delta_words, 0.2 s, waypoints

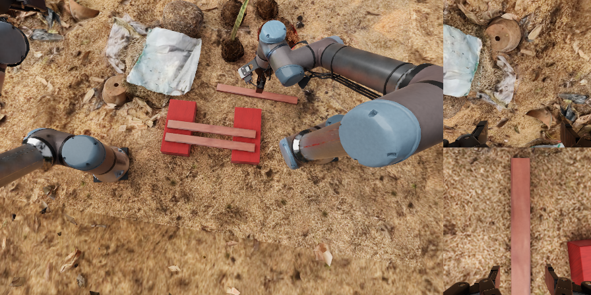R 154 919 532, 0 100 0, -19 0 -98, 58. L -556 566 565, -2 87 49, -100 0 -6, 88. Camera 978, -1 96 27, 100 1 0

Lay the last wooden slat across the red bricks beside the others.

R left 2 down 55 tipaway 0 close 10
